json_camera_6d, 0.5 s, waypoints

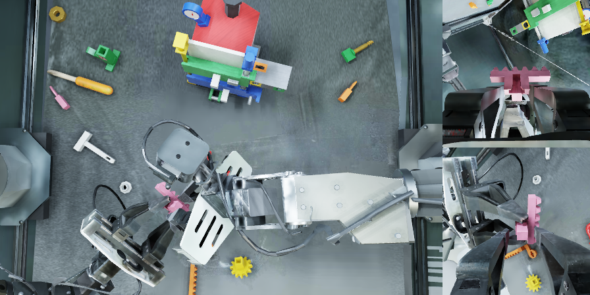R -66 90 488, -65 17 74, 44 -71 55, 29. L -78 95 497, 72 -70 5, -63 -68 -39, 24. Camera 719, -1 -8 -100
{"right": {"position": [-0.066, 0.090, 0.488], "rotation": [-0.617, -0.683, -0.392, 0.437, -0.711, 0.551], "gripper": 0.029}, "left": {"position": [-0.078, 0.095, 0.497], "rotation": [-0.306, -0.244, 0.920, -0.626, -0.676, -0.388], "gripper": 0.024}}

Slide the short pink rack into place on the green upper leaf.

{"right": {"position": [-0.065, 0.090, 0.491], "rotation": [-0.619, -0.682, -0.390, 0.439, -0.711, 0.549], "gripper": 0.026}, "left": {"position": [-0.078, 0.095, 0.497], "rotation": [-0.306, -0.243, 0.920, -0.627, -0.676, -0.387], "gripper": 0.000}}
